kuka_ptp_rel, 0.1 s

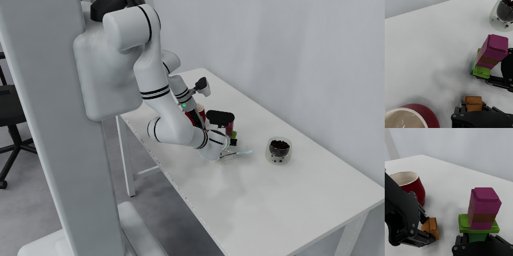R joints 5 117 -108 -54 106 28 -104, 392 -110 17, 63 54 -56, 66 -75 1, 31. L joints -57 -117 156 68 -27 -49 -63, 340 -35 24, 35 -23 -91, -55 -84 1, 31. Camera -294 -915 780, 45 70 -56, 84 -55 0

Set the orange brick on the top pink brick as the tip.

R: GRIP(18.9)
L: PTP_REL {A1 -0.46, A2 1.85, A3 -0.71, A4 3.55, A5 -0.23, A6 -1.71, A7 -0.23}
L: GRIP(18.7)
